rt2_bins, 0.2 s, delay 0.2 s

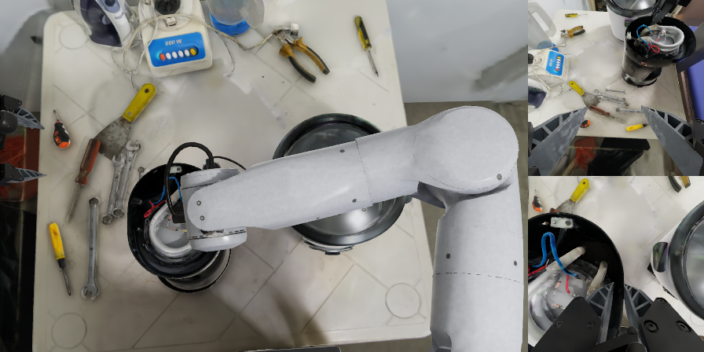R 313 74 229, 21 3 -98, 8 -100 -1, 11. L 415 365 298, 4 -47 -88, -100 -9 0, 82. Camera 95 10 1150, 29 -2 -96, -6 -100 0

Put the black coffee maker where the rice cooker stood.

0 128 128 140 128 127 128 150 128 128 128 128 128 128 0
